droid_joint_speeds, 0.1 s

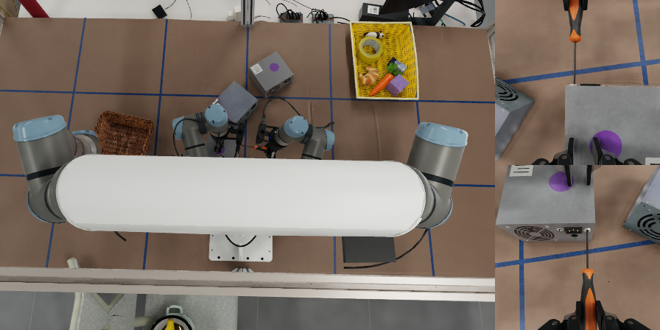R joints 23 -67 104 -68 108 -2, 326 -103 74, 2 28 -96, 99 -16 -3, 23. L joints -24 -127 -103 -84 -106 26, 345 93 99, 0 0 -100, -99 16 0, 27. Camera -147 -9 1627, 25 -1 -97, 1 -100 1

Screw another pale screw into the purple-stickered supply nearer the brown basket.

[0.28, 0.21, -0.54, 0.18, 1.02, 0.03, 1.00, 0.00, 0.00, 0.00, 0.00, 0.00, 0.00, 0.69]
